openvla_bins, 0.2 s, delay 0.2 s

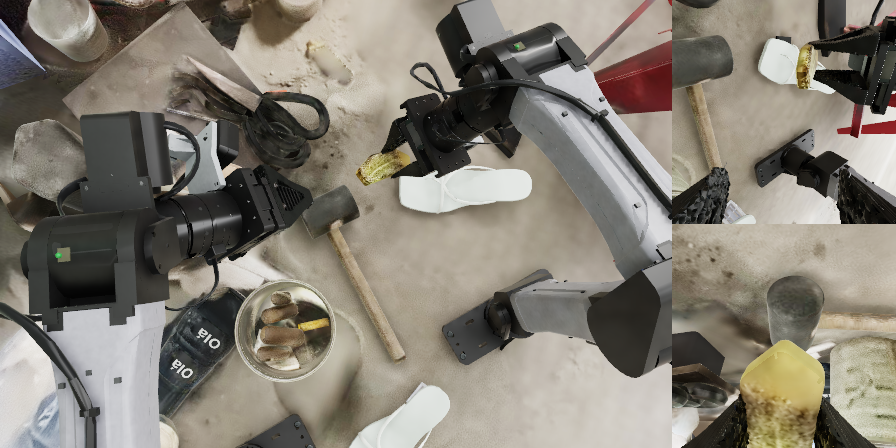R 80 -86 647, -55 31 78, 44 90 -5, 33. L -54 -18 522, 62 -16 76, 68 -38 -63, 56. Camera 782, 0 -17 -99

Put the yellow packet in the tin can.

128 133 124 127 127 133 0 138 125 137 127 129 127 153
